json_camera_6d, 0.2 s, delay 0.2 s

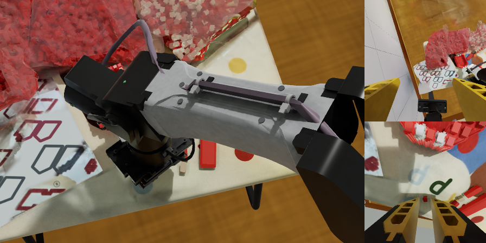R -43 66 720, -1 39 92, 77 -58 26, 20. L -361 -101 460, -4 -10 99, 100 -2 4, 94. Camera 703, 1 -39 -92
{"right": {"position": [-0.043, 0.066, 0.720], "rotation": [-0.639, -0.709, 0.300, 0.769, -0.585, 0.256], "gripper": 0.020}, "left": {"position": [-0.361, -0.101, 0.460], "rotation": [-0.013, -0.995, -0.102, 0.999, -0.017, 0.035], "gripper": 0.094}}

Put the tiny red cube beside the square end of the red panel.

{"right": {"position": [-0.043, 0.066, 0.720], "rotation": [-0.638, -0.709, 0.301, 0.770, -0.585, 0.254], "gripper": 0.001}, "left": {"position": [-0.361, -0.101, 0.460], "rotation": [-0.013, -0.995, -0.103, 0.999, -0.017, 0.035], "gripper": 0.094}}
